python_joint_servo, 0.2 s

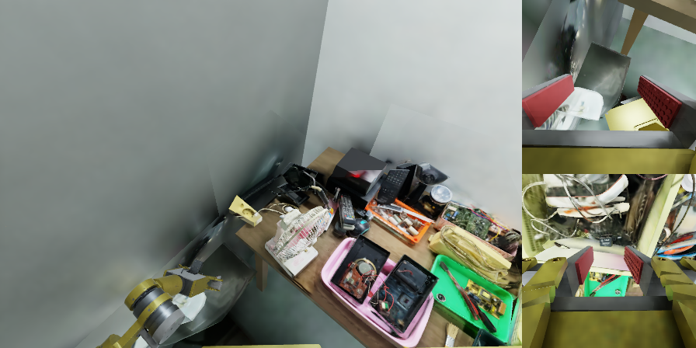R joints -105 50 -48 103 43 -113 -75, 197 -787 166, 0 1 -100, -79 61 1, 46. L joints -70 -97 138 -109 30 73 -23, 383 178 28, 45 -17 -88, -34 -94 1, 83. Torso joints 268. Base. Camera 62 0 857, 68 -1 -73, -2 -100 0
right.servo_j([-1.828, 0.880, -0.834, 1.805, 0.755, -1.978, -1.314])
right.gripper.move(0.046)
left.servo_j([-1.221, -1.694, 2.411, -1.907, 0.523, 1.281, -0.396])
left.gripper.move(0.083)
torso.move(0.268)
base.move(0.000, 0.000, 0.000)

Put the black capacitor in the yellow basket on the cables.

right.servo_j([-1.807, 0.880, -0.830, 1.807, 0.744, -1.995, -1.323])
right.gripper.move(0.047)
